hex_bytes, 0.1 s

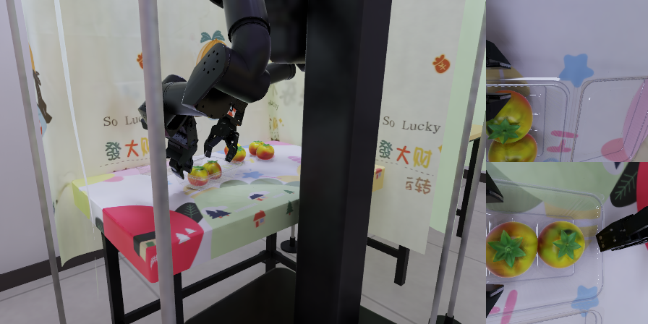R -89 336 1190, -28 88 -38, -79 1 61, 85. L -183 340 1060, -3 86 50, 55 -40 73, 26. Camera 404, 0 28 96, 100 0 0

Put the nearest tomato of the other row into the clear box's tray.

8058097E380080080034180B7F57E9800800800C07
